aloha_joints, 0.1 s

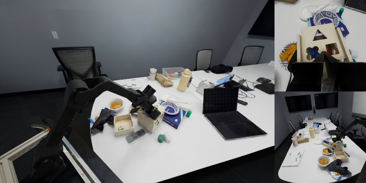R joints -17 129 86 -9 0 0, 527 -161 144, 58 -18 -80, -30 -96 0, 0. Camera 88 -341 643, 67 46 -59, 59 -81 3
[-0.296, 2.256, 1.499, -0.164, -0.002, 0.006, 0.00]

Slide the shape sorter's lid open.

[-0.291, 2.331, 1.627, -0.225, -0.002, 0.007, 0.00]
